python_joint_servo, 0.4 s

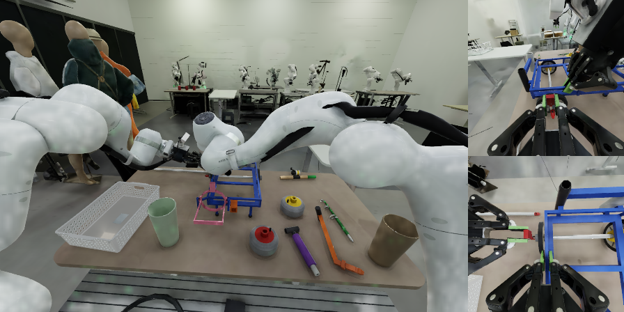R joints 29 35 21 -84 -40 130 68, 594 103 107, 44 1 -90, 1 -100 -1, 8. L joints -7 30 6 -100 -79 102 129, 645 153 121, 1 -94 -34, -100 -1 1, 19. Camera -102 -27 571, 88 4 -47, 6 -100 1
right.servo_j([0.502, 0.614, 0.373, -1.466, -0.695, 2.266, 1.179])
right.gripper.move(0.008)
left.servo_j([-0.127, 0.527, 0.107, -1.743, -1.375, 1.779, 2.251])
left.gripper.move(0.019)

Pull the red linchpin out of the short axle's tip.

right.servo_j([0.502, 0.614, 0.373, -1.464, -0.695, 2.264, 1.179])
right.gripper.move(0.000)
left.servo_j([-0.126, 0.520, 0.107, -1.751, -1.376, 1.774, 2.253])
left.gripper.move(0.000)
